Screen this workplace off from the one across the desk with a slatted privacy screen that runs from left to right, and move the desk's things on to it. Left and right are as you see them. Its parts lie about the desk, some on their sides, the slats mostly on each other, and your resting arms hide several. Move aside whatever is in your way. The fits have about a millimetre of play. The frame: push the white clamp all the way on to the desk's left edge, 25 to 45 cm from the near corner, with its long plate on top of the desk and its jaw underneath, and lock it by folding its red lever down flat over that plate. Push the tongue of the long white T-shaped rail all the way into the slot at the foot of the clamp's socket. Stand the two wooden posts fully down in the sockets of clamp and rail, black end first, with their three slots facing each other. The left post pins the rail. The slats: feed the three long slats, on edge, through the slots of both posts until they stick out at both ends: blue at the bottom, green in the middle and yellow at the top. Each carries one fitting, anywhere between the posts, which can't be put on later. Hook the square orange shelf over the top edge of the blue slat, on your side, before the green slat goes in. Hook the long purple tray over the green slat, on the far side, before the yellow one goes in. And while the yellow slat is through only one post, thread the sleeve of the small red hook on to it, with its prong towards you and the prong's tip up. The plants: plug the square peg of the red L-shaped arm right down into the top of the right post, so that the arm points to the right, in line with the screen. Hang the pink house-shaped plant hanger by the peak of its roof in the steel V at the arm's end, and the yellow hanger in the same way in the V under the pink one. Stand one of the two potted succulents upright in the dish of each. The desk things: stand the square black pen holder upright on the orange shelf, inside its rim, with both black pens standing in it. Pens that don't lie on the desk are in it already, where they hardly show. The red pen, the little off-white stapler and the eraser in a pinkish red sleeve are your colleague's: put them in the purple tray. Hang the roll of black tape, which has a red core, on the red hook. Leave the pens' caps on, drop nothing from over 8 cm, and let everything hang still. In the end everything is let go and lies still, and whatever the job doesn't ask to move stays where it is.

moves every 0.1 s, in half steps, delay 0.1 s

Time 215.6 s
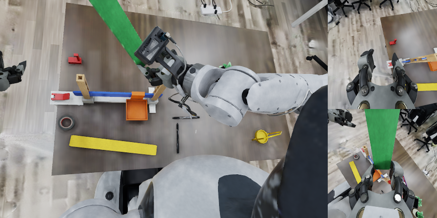C569 R520611315439555557556480580044e635591288 L427653319510557582599500488047e428601188

R532496534506512504490
R545496545512516503490
R558498556514520503490
R541500537508514501490e522518494
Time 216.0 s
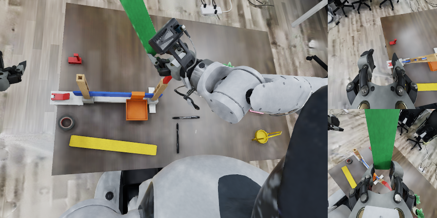C569 R528610323445549567565475572044e640593287 L427653319510557582599500488047e428601188

R544502533508514499490e522522492
R553506534510516499490
R565508542510518499490
R546508529506512500490
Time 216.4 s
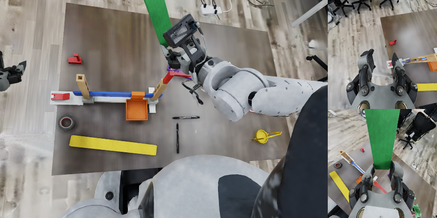C569 R538611330452545576572470563044e645595285 L427653319510557582599500488047e428601188

R548508527508512499490e525522488
R558510528512516497490e529526486
R570518531510518495490
R548514521506510498490
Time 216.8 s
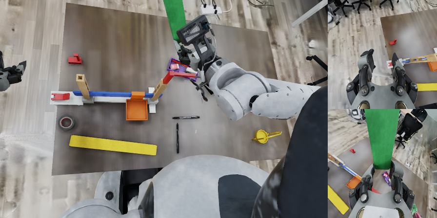C569 R548612336460539583577464553044e651598282 L427653319510557582599500488047e428601188

R551514518508510495490
R564514520512514493490e531528480
R574518523512516493490e534536476
R549520513504510496490
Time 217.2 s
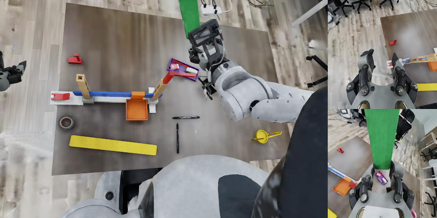C569 R560615339469534589579458544044e657601278 L427653319510557582599500488047e428601188

R553520510506510494490
R563518512509512491490
R575524513509514489490e538530465
R553516508507510491490e524536474
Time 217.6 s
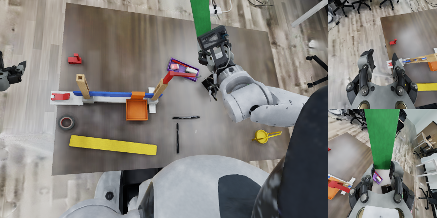C569 R571617342478529593579450535044e663604273 L427653319510557582599500488047e428601188

R554524504505508492490
R564522504509510489490
R577528505509512485490
R552520502505508490490e524524468
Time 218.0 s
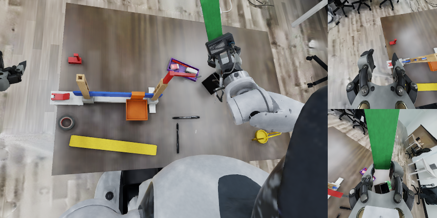C569 R581621342485525596577443527044e668608268 L427653319510557582599500488047e428601188

R552520500505508490490e526528464
R564526496507508487490
R576532495507510483490
R554522496505508488490
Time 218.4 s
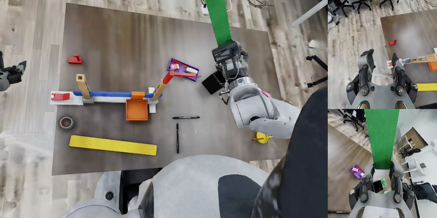C569 R594625342492520598572434519044e674611259 L427653319510557582599500488047e428601188

R552524494505506486490e523514460
R561526490509506481490e528514448
R575536487507508479490
R551526490505506486490
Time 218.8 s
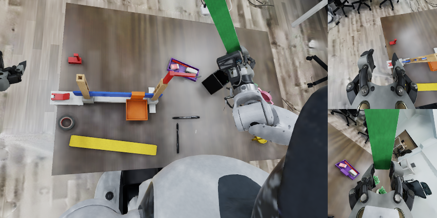C569 R604629340497515599565425513044e678612252 L427653319510557582599500488047e428601188

R551528488505504484490
R559532484507504479490
R573540481506506476490
R545526489503504486490
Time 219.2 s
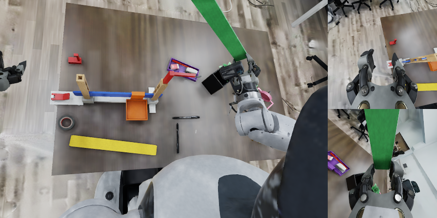C569 R615634337501509600554416507044e683610242 L427653319510557582599500488047e428601188

R545530487503502484490
R553534480506500476490
R563546478504504474490
R559548478502502474490
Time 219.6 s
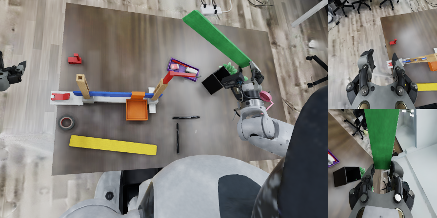C569 R624640334502504600540408503044e685607235 L427653319510557582599500488047e428601188

R554552476502498472490
R552552476502500474490
R546556475502500476490
R542560475502498474490
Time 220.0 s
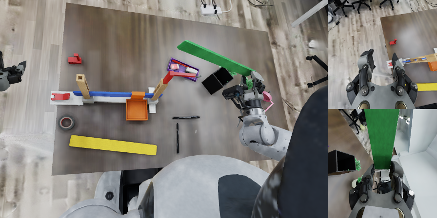C569 R631648330500501600525403500044e686606231 L427653319510557582599500488047e428601188

R542564475500496474490
R537568477498496476490
R531572480498496478490
R527574480499496480490
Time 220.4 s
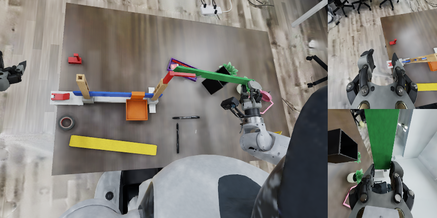C569 R638661325497500600508400500044e686607230 L427653319510557582599500488047e428601188

R517552487499498486490
R511554491499500492490
R506558494500498494490
R505562492497498492490e490538505
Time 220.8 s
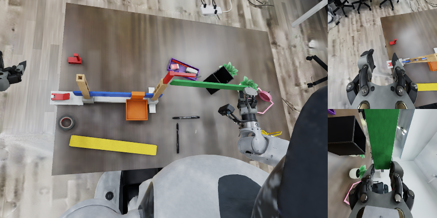C569 R640672323495500600500400500044e685611232 L427653319510557582599500488047e428601188

R506548494500498494490e492534499
R505540492
R496530494
R488520499500500498490
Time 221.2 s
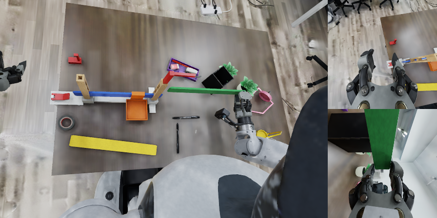C569 R640680322494501600497400501043e684617234 L427653319510557582599500488047e428601188

R488518499
R490516499
R492514499
R492514499
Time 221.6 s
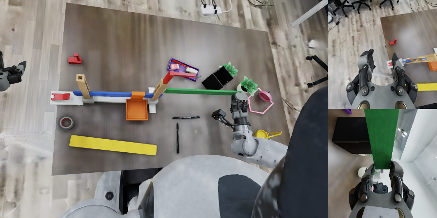C569 R638683322494501600497400500043e682620235 L427653319510557582599500488047e428601188

R492514499
R492512499
R496508498e497510490
R500504498e499506490
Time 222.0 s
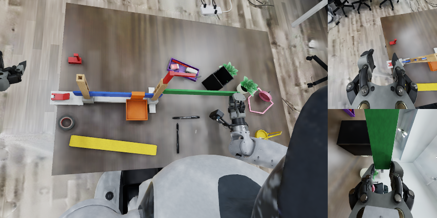C569 R637684322494501600497400500043e682621235 L427653319510557582599500488047e428601188

R502504498
hold
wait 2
R492500499
R484498497498500500490
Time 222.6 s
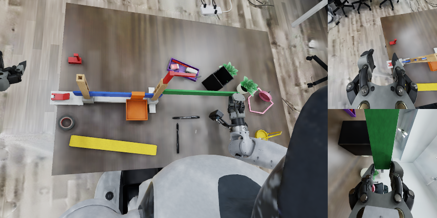C569 R637685322495501600496400501043e682622235 L427653319510557582599500488047e428601188

R478498498
R480498499
R478498500
R476498500
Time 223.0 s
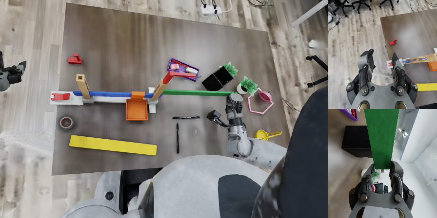C569 R632685321495502600497400502043e681624235 L427653319510557582599500488047e428601188

R468498498
R460500497
R452502495e488530495
R448500496e486534495
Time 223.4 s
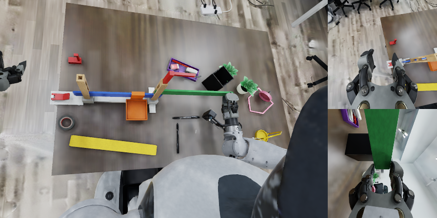C569 R626684321494501600496400501043e679627236 L427653319510557582599500488047e428601188

R439502494
R431502495
R425500495
R425500495
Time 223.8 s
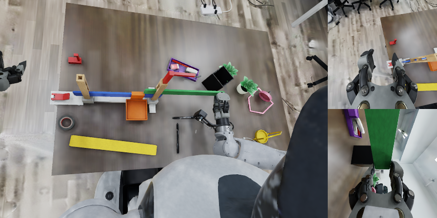C569 R613684320495502600496400502043e675635237 L427653319510557582599500488047e428601188

R425500495
R425500495e464550495
R427498495e461552489
R429502493
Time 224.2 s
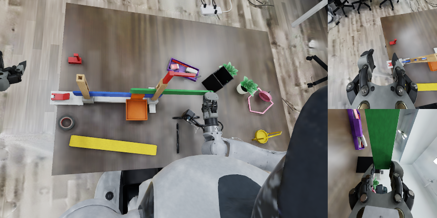C569 R599684320494502600496400501043e668643238 L427653319510557582599500488047e428601188

R429500495
R428500497
R427498495e449546492
R427498495e447544486
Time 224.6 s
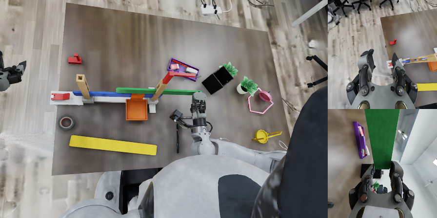C569 R585684319494501600496400501043e659652238 L427653319510557582599500488047e428601188

R433502495
R444500496
R456500497
R474500498
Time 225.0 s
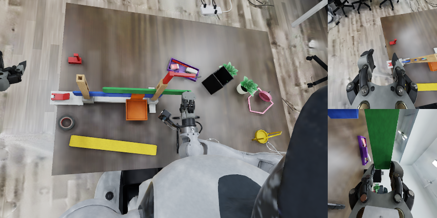C569 R574684318494502600497400502043e650658237 L427653319510557582599500488047e428601188

R478498500e481514485
R478498500e481514483
R478500498
R482500499
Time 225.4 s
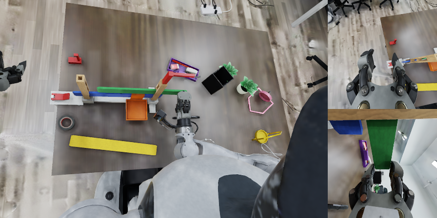C569 R569684317494502600497400502043e646660236 L427653319510557582599500488047e428601188

R484500501
R486498501
R486498499
R486498499
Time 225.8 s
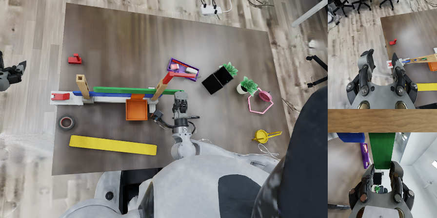C569 R566684317494502600497400502043e644661236 L427653319510557582599500488047e428601188

R490498501
hold
Re497502492
Re499502490
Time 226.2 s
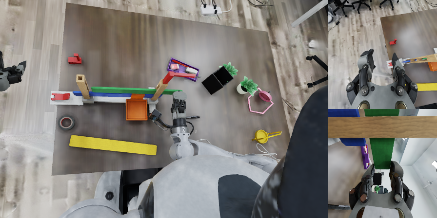C569 R565684317494502600497400502043e643662235 L427653319510557582599500488047e428601188

hold
hold
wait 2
R488500499
R478502498
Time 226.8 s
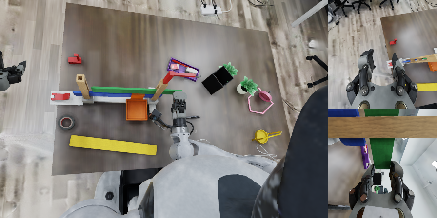C569 R565684317494502600497400502043e642663235 L427653319510557582599500488047e428601188

R482502497
R486502499
R486500499
R486500499
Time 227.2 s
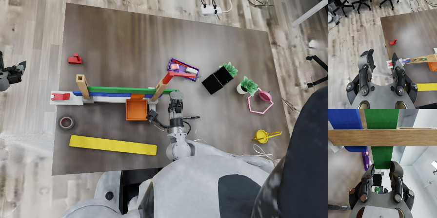C569 R561684317494502600497400502043e639664235 L427653319510557582599500488047e428601188

R486500499
R486500499
R486500499
R490500499
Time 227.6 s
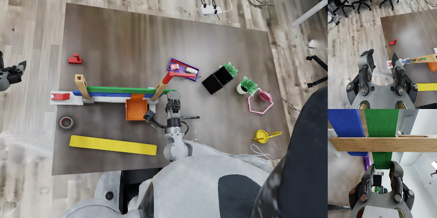C569 R558684317494502600497400502043e637664235 L427653319510557582599500488047e428601188

hold
hold
hold
R500502500500500500519
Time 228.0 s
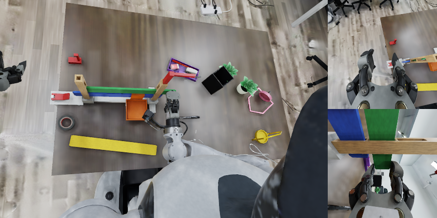C569 R558684317494502600497400502044e636664235 L427653319510557582599500488047e428601188

R500502500500500500519
R502500500500500500517
hold
hold
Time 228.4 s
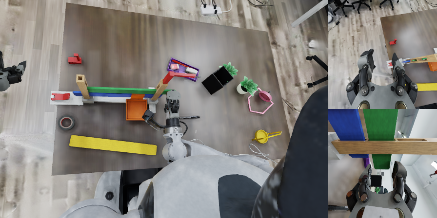C569 R558684317494502600497400502061e637664235 L427653319510557582599500488047e428601188

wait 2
R526502492
R551502484
R563504490
R562504500
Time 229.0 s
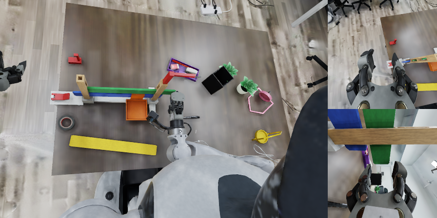C569 R565684315494501600497400501061e642662234 L427653319510557582599500488047e428601188

R547504517
R536504528
R517500537500500498460
R505498540500500498460
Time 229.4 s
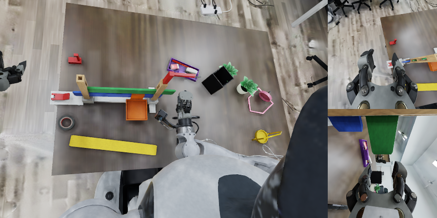C569 R572685320494502600497400502049e647660235 L427653319510557582599500488047e428601188

R490498531500500500463
R481500519500500500482
R474500508500500500492
R472500502
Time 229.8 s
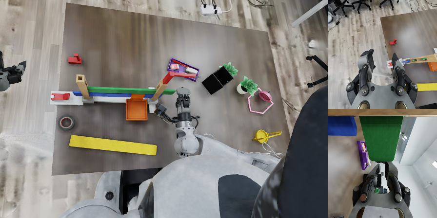C569 R570685324494502600496400502013e645660237 L427653319510557582599500488047e428601188

R470500500
R470502498
R470500498
R470500498
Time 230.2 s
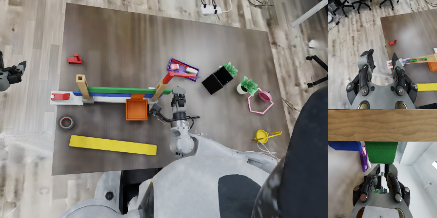C569 R563685324494502600496400502012e640662238 L427653319510557582599500488047e428601188

R470500498
R470500498
R501498488
R531494480
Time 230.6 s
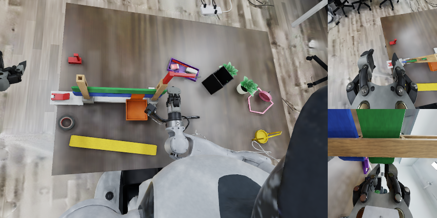C569 R560684323494502600497400501012e638663238 L427653319510557582599500488047e428601188

R531500484
R523496480
R518488475
R518490473
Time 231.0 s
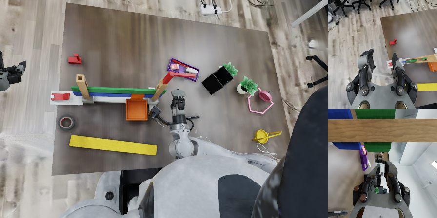C569 R566682318494502600497400501012e643662235 L427653319510557582599500488047e428601188

R516492477
R515496481
R511496485
R509496487e507500481
